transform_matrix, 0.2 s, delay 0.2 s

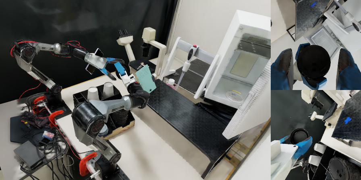R 276 -14 313, 49 86 -14, 34 -34 -88, 84. L 284 31 298, 50 -84 -19, 72 28 64, 96. Camera -299 -654 847, 59 54 -60, 74 -67 12
right matrix: 0.803 0.342 0.489 0.276 -0.380 -0.339 0.861 -0.014 0.460 -0.877 -0.142 0.313; gripper: 0.084
left matrix: 0.484 0.715 0.504 0.284 0.459 0.282 -0.842 0.031 -0.745 0.639 -0.192 0.298; gripper: 0.096

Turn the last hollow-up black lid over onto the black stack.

right matrix: 0.802 0.343 0.489 0.277 -0.381 -0.336 0.861 -0.014 0.460 -0.877 -0.139 0.314; gripper: 0.079
left matrix: 0.513 0.727 0.456 0.281 0.428 0.244 -0.870 0.018 -0.744 0.642 -0.187 0.305
